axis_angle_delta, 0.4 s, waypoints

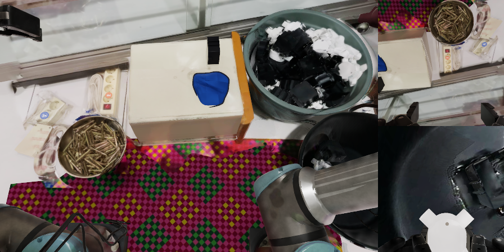R 226 -619 34, 0 0 -100, 74 67 0, 52. L 378 305 600, 46 1 -89, 0 100 1, 87. Camera 75 -11 949, 37 2 -93, 3 -100 -1

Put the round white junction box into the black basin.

right position: 0.0 0.0 -0.7; rotation: -0.02 0.06 1.00 0.4; gripper: 1.2
left gripper: 8.8
